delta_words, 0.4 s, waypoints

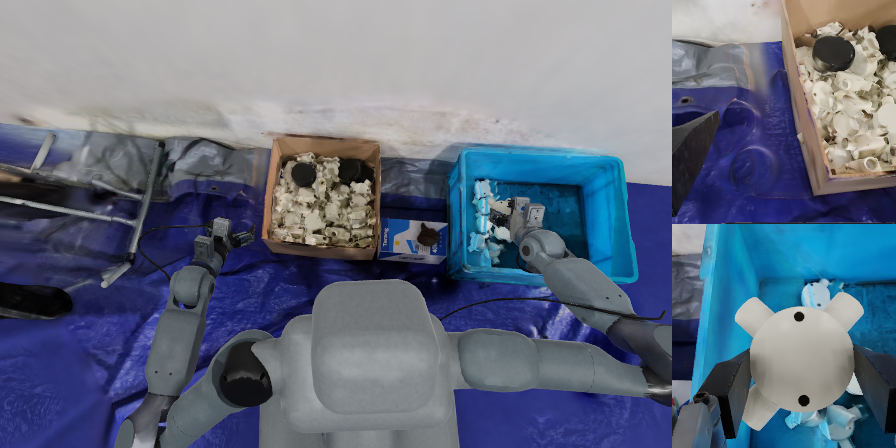R 500 1244 429, 1 79 62, 100 0 -3, 59. L -307 1190 384, 18 61 77, 98 -2 -21, 101. Camera 1552, -1 96 30, 100 1 0

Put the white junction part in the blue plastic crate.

R right 115 down 59 away 5 tipnear 1 cw 17 tipleft 1 close 41
